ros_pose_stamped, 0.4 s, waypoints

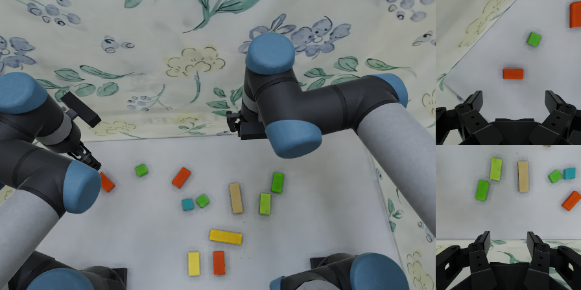R 344 -102 220, 0 0 -100, 0 100 0, 50. L 318 315 184, -1 0 -100, -68 -73 1, 85. Camera 9 -10 931, 40 0 -92, -5 -100 -2
right_pose: {position: {x: 0.3442, y: -0.1022, z: 0.2205}, orientation: {x: -0.001, y: -1.000, z: -0.002, w: 0.001}}
right_gripper: {position: 0.0503}
left_pose: {position: {x: 0.3180, y: 0.3149, z: 0.1844}, orientation: {x: 0.931, y: -0.365, z: -0.005, w: 0.002}}
left_gripper: {position: 0.0850}

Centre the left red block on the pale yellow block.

right_pose: {position: {x: 0.3441, y: -0.1021, z: 0.2205}, orientation: {x: -0.001, y: -1.000, z: -0.002, w: 0.001}}
right_gripper: {position: 0.0502}
left_pose: {position: {x: 0.3087, y: 0.3212, z: 0.0532}, orientation: {x: 0.925, y: -0.379, z: -0.003, w: 0.002}}
